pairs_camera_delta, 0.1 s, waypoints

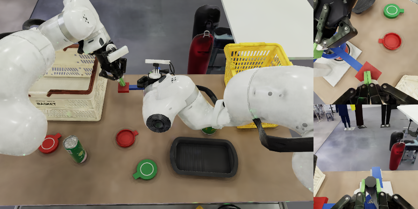R -10 -117 931, -4 -49 87, 100 -2 3, 23. L -139 -86 924, 41 79 45, -68 59 -43, 0. Camera 864, 2 -57 -82

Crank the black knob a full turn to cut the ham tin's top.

R: position x=-1 y=+0 z=+1 rotation rx=+0.5 ry=-0.2 rz=+0.1 grip=-23 | L: position x=+0 y=+5 z=+7 rotation rx=+0.6 ry=+0.0 rz=+0.2 grip=+1
